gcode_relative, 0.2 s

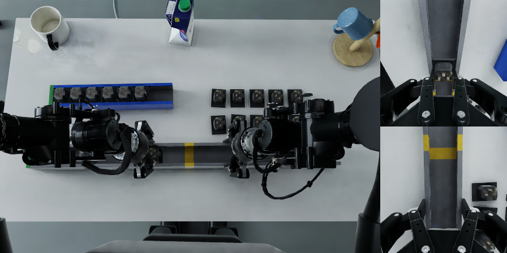R 273 -110 57, 0 25 -97, 100 -1 0, 62. L 273 80 76, 0 -30 -95, 100 0 0, 33. Camera 149 -1 904, 23 -1 -97, -1 -100 1

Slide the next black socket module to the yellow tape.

T1 G91 G1 X0.0 Y0.0 Z0.0 A0.0 B0.0 C0.0 S55.6
T2 G91 G1 X-0.6 Y-29.1 Z0.0 A0.0 B0.0 C0.0 S25.5
